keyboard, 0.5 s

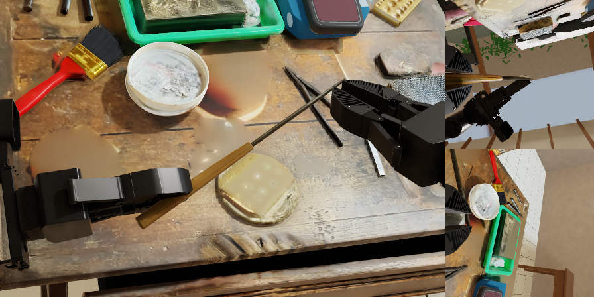R 252 538 479, -59 38 71, 78 4 62, 14. L 74 593 374, 96 -15 24, -8 -96 -27, 14. Camera 730, 16 80 58, 98 -20 0

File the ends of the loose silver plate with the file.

R> x6 L> d22 r8 w18 e1 x14
